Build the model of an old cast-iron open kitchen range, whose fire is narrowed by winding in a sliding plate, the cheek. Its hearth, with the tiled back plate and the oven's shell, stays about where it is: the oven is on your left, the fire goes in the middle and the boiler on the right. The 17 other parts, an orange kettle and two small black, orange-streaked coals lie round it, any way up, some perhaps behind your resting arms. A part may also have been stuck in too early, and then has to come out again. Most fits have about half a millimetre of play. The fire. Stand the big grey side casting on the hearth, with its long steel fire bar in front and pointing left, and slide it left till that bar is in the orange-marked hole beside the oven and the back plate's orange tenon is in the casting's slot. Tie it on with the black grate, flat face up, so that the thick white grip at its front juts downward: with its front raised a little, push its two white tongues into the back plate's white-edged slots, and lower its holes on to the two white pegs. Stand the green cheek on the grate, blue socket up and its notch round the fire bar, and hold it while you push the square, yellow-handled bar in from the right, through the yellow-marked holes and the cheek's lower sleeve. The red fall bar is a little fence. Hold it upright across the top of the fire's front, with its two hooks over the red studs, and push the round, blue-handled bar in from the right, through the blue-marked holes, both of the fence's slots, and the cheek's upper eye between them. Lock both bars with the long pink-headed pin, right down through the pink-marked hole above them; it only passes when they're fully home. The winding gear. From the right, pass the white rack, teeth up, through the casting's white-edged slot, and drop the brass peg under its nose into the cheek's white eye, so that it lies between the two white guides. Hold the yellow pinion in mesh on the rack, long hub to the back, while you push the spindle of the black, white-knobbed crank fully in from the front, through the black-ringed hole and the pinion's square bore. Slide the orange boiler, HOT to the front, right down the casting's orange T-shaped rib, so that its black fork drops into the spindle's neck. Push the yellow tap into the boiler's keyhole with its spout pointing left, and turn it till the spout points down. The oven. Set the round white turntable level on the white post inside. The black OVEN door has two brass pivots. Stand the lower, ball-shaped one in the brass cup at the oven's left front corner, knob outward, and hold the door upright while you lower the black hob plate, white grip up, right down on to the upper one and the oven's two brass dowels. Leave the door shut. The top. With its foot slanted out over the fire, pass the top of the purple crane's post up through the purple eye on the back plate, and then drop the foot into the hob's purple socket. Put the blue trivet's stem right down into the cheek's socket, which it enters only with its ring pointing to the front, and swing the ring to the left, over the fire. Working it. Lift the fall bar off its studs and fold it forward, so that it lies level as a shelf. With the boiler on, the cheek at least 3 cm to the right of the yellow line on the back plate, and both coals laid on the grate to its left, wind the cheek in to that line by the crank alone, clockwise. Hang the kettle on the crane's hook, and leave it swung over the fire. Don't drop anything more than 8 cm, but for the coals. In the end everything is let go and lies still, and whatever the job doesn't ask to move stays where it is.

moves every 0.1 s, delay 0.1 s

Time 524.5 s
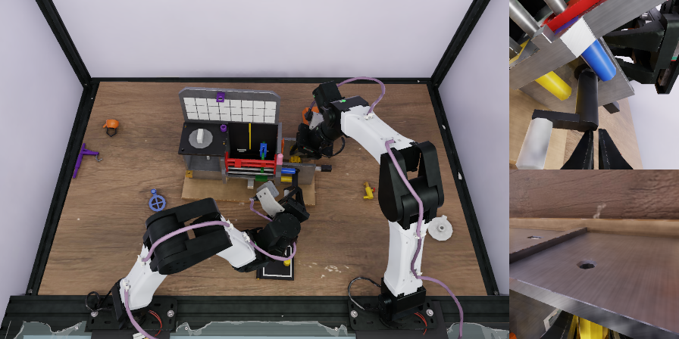C559 R529727393455589510588546490019 L530724366540515590547412494003

R490485500503498505500 L493494512502496498500
R490485500503498505500 L492494512502495498500
R490485500503498505500 L492494512502496498500
R490485500503498505500 L492494512502496498500
R490485500503498505500 L492494512502496498500
R490485500503498505500 L492494512502495498500
R492484501504498504500 L492494511502495498500
R494483502505498504500 L492494512502495498500
R496482503505498503500 L492494511502495498500
R498481504506498503500 L492494512502495498500
R499480504506499503500 L492494511502495498500
R499480504507499503500 L492494511502495498500
R499480504506499503500 L492494511502495498500
R499480504506499503500 L492494511502496498500
R499480504506499503500 L492494511502496498500
R499480504506499503500 L493494510502496498500
R499480504506499503500 L492494510502496498500
R499481504506499503500 L492494510502495498500
R499481503506499503500 L492494510502495498500
R499482503505499503500 L492494510502495498500
